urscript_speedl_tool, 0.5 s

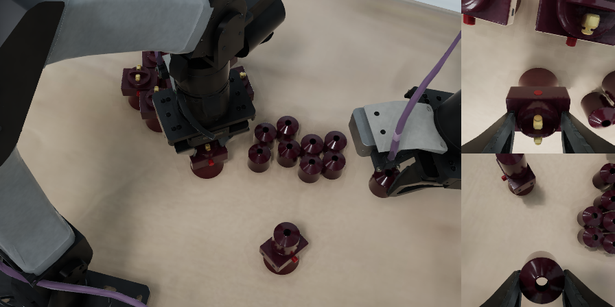R 177 586 281, -44 89 -9, -17 1 99, 28. L -29 651 356, 0 100 0, 94 1 35, 35. Camera 711, 0 89 46, 100 0 0

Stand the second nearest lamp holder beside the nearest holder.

speedl(in_tool([-0.020, 0.045, -0.009, 0.00, 0.00, 0.00]), a=5) # right
rq_move(255) # right
speedl(in_tool([-0.035, -0.009, -0.037, -0.17, 0.09, 0.12]), a=5) # left
rq_move(255) # left
